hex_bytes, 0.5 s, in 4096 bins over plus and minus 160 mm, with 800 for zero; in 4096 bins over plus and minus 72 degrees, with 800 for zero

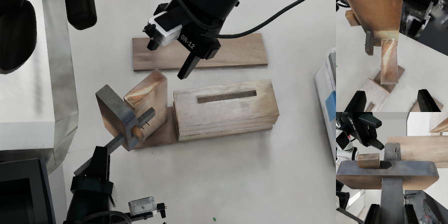R -113 789 237, 13 0 99, -2 100 0, 29. L 5 750 409, -47 76 -44, -68 0 73, 65. Camera 988, 0 93 38, 100 0 0

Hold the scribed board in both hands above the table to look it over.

8007FC804800800800D987F47D7A1A8067EB7F87C0
